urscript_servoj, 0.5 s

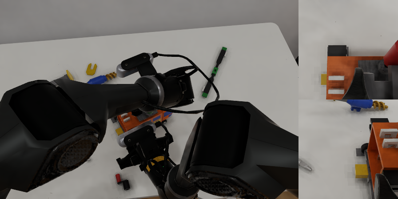R joints 64 148 -56 43 -62 -3, 300 31 72, 80 33 -49, 38 -92 0, 24. L joints -53 141 -99 44 55 -103, 375 0 126, 45 24 -86, 40 -92 -5, 57. Camera 19 24 718, 51 -6 -86, -11 -99 0
servoj([1.1191, 2.5808, -0.9741, 0.7514, -1.0829, -0.0610]) # right
rq_move(194) # right
servoj([-0.9266, 2.4587, -1.7271, 0.7709, 0.9576, -1.7978]) # left
rq_move(110) # left

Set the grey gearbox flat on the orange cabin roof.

rq_move(217) # right
servoj([-0.9195, 2.4183, -1.6272, 0.8254, 0.8658, -1.8768]) # left
rq_move(138) # left
